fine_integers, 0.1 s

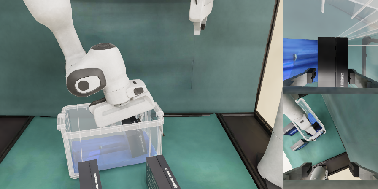R 237 -234 411, 0 -1 -100, 92 -39 1, 78. L 147 -2 107, 6 -24 -97, 23 -94 25, 62. Camera -594 -30 563, 91 -2 -42, -2 -100 0
23671,-23371,41072,26084,17321,-32,7799,14681,-210,10655,28681,3484,371,6220

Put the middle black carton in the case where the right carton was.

23673,-23371,41071,26091,17305,-29,7799,14653,-143,10640,28686,3484,370,7776
